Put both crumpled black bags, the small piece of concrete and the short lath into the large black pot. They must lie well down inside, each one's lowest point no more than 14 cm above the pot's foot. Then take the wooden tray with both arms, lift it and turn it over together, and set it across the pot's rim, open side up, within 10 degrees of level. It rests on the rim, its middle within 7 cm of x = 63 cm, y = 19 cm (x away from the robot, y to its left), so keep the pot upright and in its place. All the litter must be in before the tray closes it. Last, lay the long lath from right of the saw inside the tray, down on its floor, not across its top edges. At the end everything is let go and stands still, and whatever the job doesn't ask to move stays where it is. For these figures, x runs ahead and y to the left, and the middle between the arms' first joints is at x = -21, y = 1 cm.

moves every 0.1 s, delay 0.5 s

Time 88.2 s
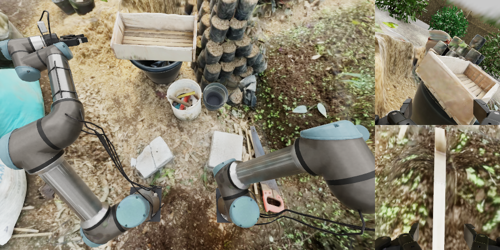C573 R679767294500600500467500594068 L381685415583530546555448434087

R500507500500500500460
R500504500500500500460
R500502500
R500501500500500500460
R500501500500500500460
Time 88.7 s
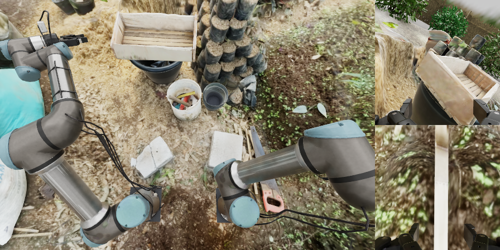C573 R679773293500600500468500595068 L381685415583530546555448434087

R500500500500500500472
R500500500500500500472
R500500500500500500479
R499497500500500500480
R499488500500500500480
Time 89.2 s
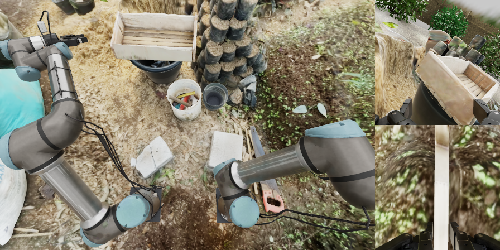C573 R679774293500600500468500595028 L381685415583530546555448434087

R498479500
R494461504
R490447507
R484438512
R479433515
R479440515
R481449514
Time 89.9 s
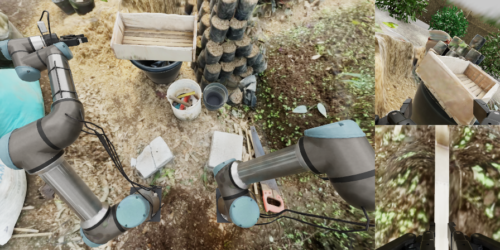C573 R679772293500600500468500595021 L381685415583530546555448434087

R486464510
R492477506
R496486504
R498492502
R499495501
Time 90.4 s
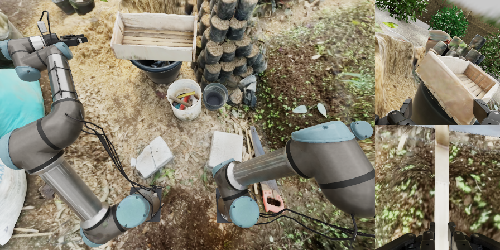C573 R674756296500600500468500595021 L381685415583530546555448434087

R500496501
R500497501
hold
hold
hold
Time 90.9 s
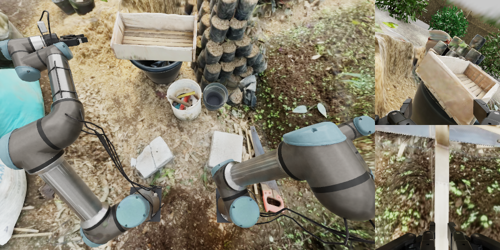C573 R671749298500600500468500595021 L381685415583530546555448434087

hold
hold
R495497503501501501490
R489493507
R478479514502502501490
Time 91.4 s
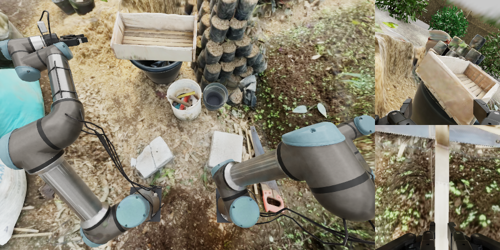C573 R671748298500600500468500595021 L381685415583530546555448434087

R467467521503502500490
R454452529504503500490
R445440535505504500490
R437431539506505501490
R432426542506505501490
R429424543506505501490
R428422545506505501490
R425423546506505501490
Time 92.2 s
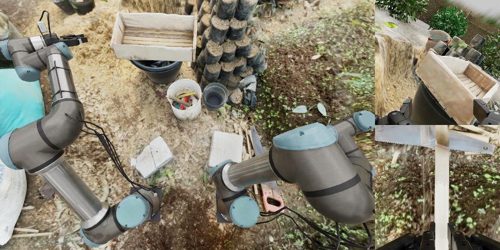C573 R663739304500600503470498596021 L381685415583530546555448434087

R423425547506506501490
R420429547507506501490
R418432548507506501490
R414437549507506501490
R412441550507506501490
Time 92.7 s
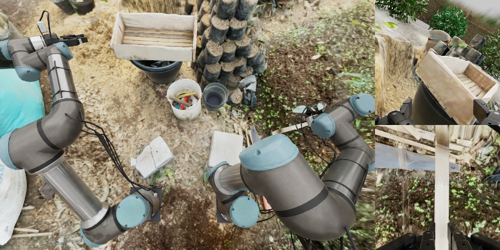C573 R643717317500600509476492597021 L381685415583530546555448434087

R409447551506505501490
R407451551506505502490
R404457552506505502490
R402461552507506502490
R400467552507506502490
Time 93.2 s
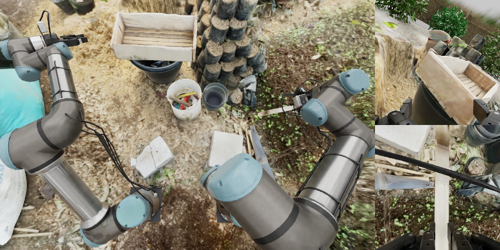C573 R619696332500599515482485597021 L381685415583530546555448434087

R399471552507506502490
R398476553507506502490
R397481553506506502490
R397483553506505502490
R396485553506505502490
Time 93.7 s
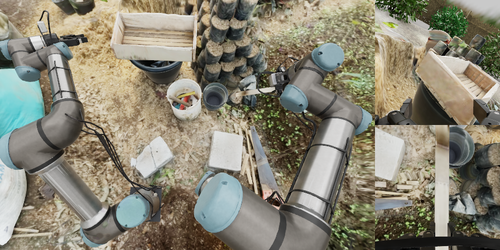C573 R591683347499598522488478597021 L381685415583530546555448434087

R396486553506505502490
R396486553506506503490
R396487553506506503490
R396487553506506503490
R396488554506505502490
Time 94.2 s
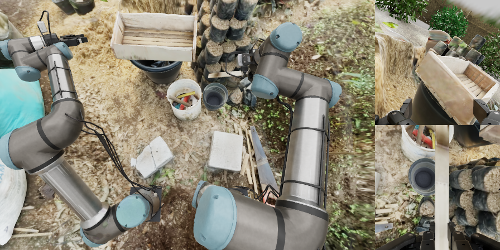C573 R563676362499596528493472596021 L381685415583530546555448434087

R396489555506505502490
R397492558505504502490
R398494560504504502490
R400498562503503501490
R402501564502503501490
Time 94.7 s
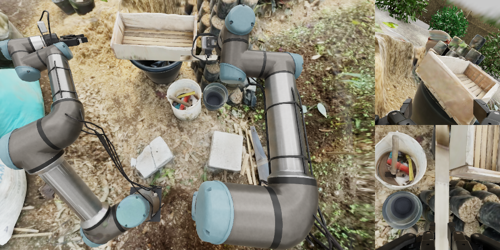C573 R530671379498594534500466594021 L381685415583530546555448434087

R404505567
R406508569499502501490
R410519569498501500490
R415530569496501500490
R432551558494500500490
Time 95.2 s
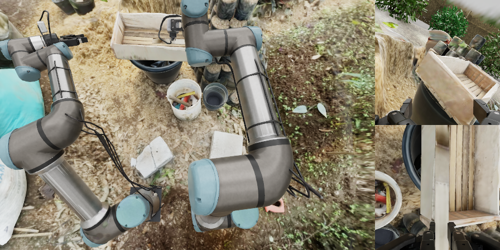C573 R500668397498592539505461592021 L381685415583530546555448434087

R448570547492500500490
R467577533492500500490
R481577522492500500490
R490565514494500500490
R495553509495500500490
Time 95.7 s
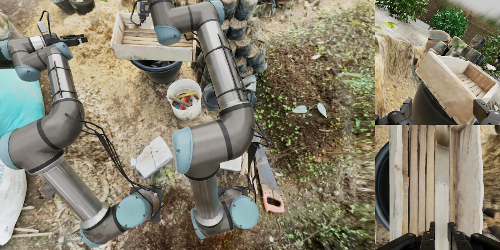C573 R473672418499593538506462592021 L381685415583530546555448434087

R498540507497500500490
R499532505
R500523504499500500518
R500517503499500500518
R500512502499500500518
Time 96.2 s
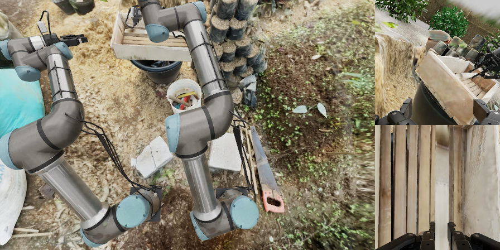C573 R465693426499595531506469595021 L381685415583530546555448434087

R500508501499500500518
R501506501499500500516
R501504501
R501504500
R501503500
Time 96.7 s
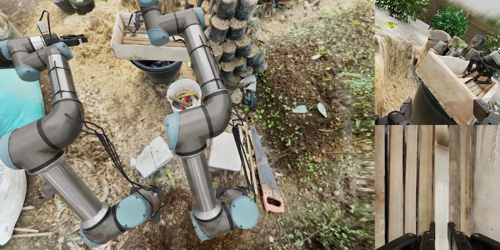C573 R464699427499595530506470595023 L381685415583530546555448434087

R500503500
hold
hold
hold
hold
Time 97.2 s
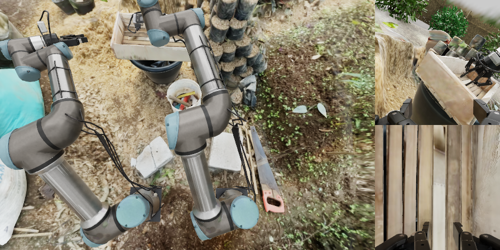C573 R464700427499596529506471596039 L381685415583530546555448434087

hold
R500491499501500500500
R500483498502500500500
R500467496504500500507
R500452494506500500507
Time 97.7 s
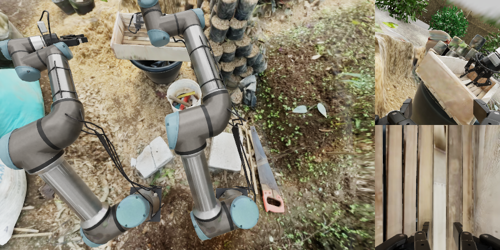C573 R464701427499596529506471596039 L381685415583530546555448434087

R500434491507500500514
R501422488508500500514
R506415480508500500525
R510412473508500500523
R514421467506500500532
R517432464504500500529
R516447467502500500526
R515459471501500500520
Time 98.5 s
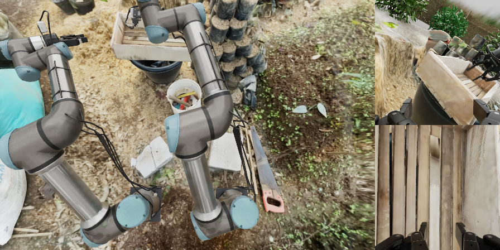C573 R465685425499594534506466594050 L381685415583530546555448434087

R512472480501500500511
R508482487501500500506
R505489493
R502493496
R501494498
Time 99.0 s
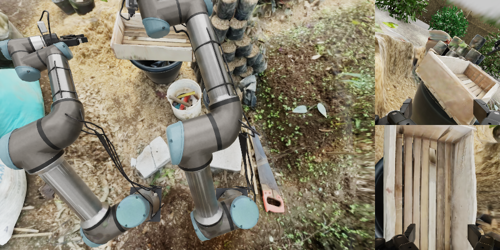C573 R469665416499592539506462592082 L381685415583530546555448434087

R501495499
R501496499
R500497500
hold
hold
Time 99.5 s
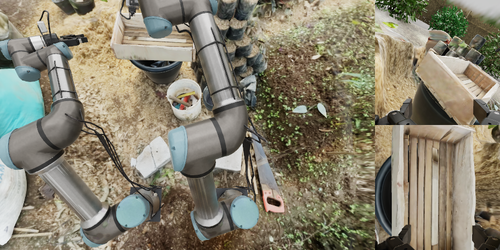C573 R470662413499592539506461592088 L381685415583530546555448434087

hold
hold
hold
hold
R500502500
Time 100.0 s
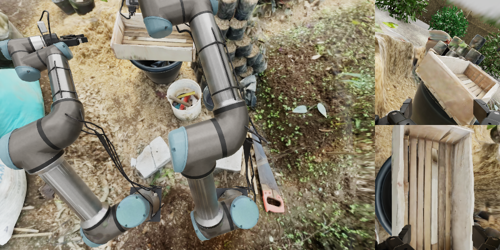C573 R471660412499592540506461592088 L381685415583530546555448434087

R500503500
R500502500
hold
hold
hold
hold
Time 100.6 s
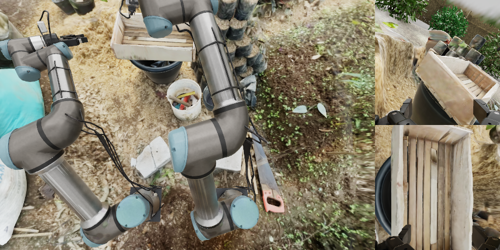C573 R471660413499592540506460592088 L381685415583530546555448434087

hold
hold
hold
hold
hold
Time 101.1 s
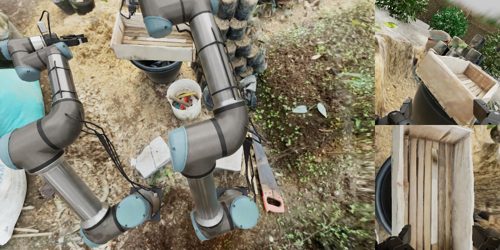C573 R471661413499592539506461592088 L381685415583530546555448434087

hold
hold
hold
hold
hold
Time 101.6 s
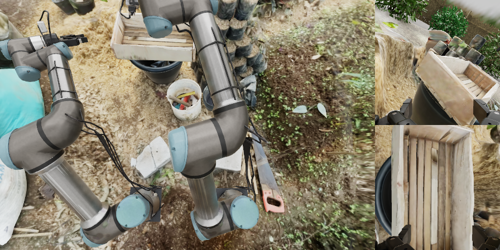C573 R471660413499592539506461592088 L381685415583530546555448434087

hold
hold
hold
hold
hold
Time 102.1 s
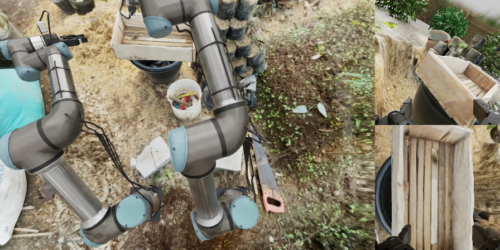C573 R471660413499592539506461592088 L381685415583530546555448434087

done
